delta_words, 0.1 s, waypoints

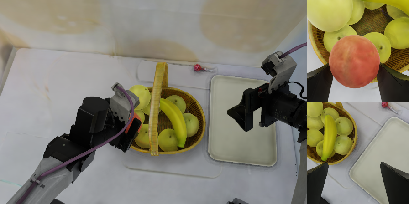R 235 618 266, -51 58 63, 84 20 51, 86. L -61 754 252, 54 63 55, 76 -9 -64, 65. Camera 864, 2 92 40, 100 -2 0

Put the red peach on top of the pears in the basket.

R down 1 tipaway 0 open 1 L left 2 down 15 near 4 tipnear 1 ccw 1 close 7
